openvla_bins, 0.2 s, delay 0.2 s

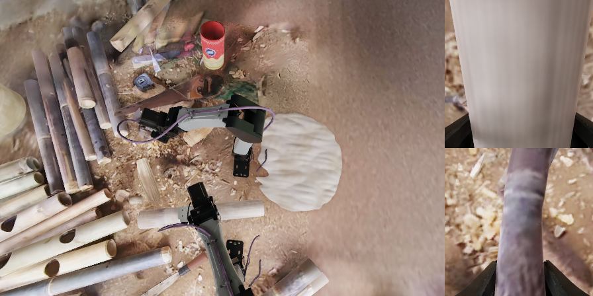R -264 -70 875, -46 5 89, 37 -90 24, 32. L -73 261 821, -13 29 95, -10 -95 28, 67. Camera 940, 0 -26 -96

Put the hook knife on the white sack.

128 128 128 128 128 128 0 128 128 128 128 128 128 74
